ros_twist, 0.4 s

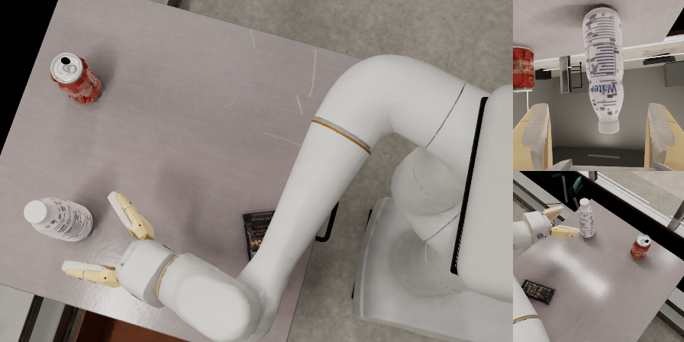R 667 139 153, 89 -25 -37, 30 95 6, 105. Camera 410 144 1067, 4 -17 -99, -97 -23 0

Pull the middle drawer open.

twist: {linear: {x: -0.045, y: -0.148, z: -0.084}, angular: {x: 0.90, y: 0.25, z: -0.43}}
gripper: {position: 0.105}
